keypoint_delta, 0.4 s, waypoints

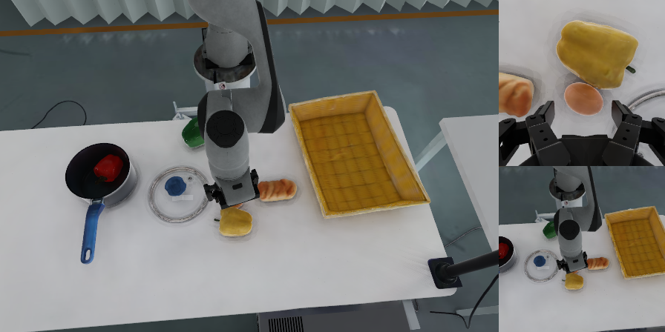R -46 816 334, -1 100 1, -94 0 -33, 68. Camera 882, 0 89 46, 100 0 0

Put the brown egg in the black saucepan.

R499533499495499501505499499
